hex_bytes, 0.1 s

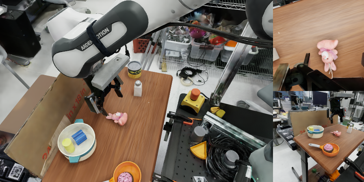R -81 580 417, 36 92 -18, -52 4 -85, 88. Camera 683, 0 77 64, 100 0 0

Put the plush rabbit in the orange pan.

7C77DF8237FC827806001
